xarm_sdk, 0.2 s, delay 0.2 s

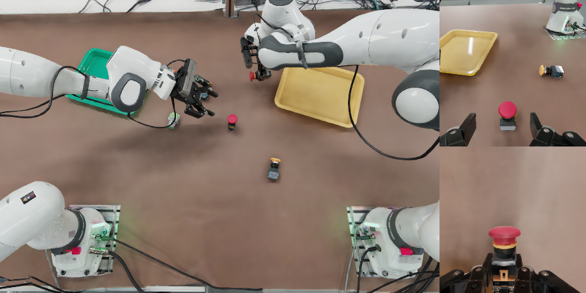R 599 -126 65, -2 2 -100, 99 16 -1, 28. L 410 64 157, -14 -80 -58, -99 16 1, 68. Camera -12 32 936, 33 2 -95, 0 -100 -2
right.set_servo_cartesian([598.7, -125.6, 64.6, -179.3, -1.0, 99.0])
right.set_gripper_position(283)
left.set_servo_cartesian([409.5, 64.1, 157.2, 179.2, -54.3, -98.7])
left.set_gripper_position(678)

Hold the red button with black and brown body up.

right.set_servo_cartesian([604.2, -127.7, 43.5, -179.9, -0.5, 100.2])
right.set_gripper_position(0)
left.set_servo_cartesian([407.6, 69.5, 163.8, 179.3, -54.8, -99.2])
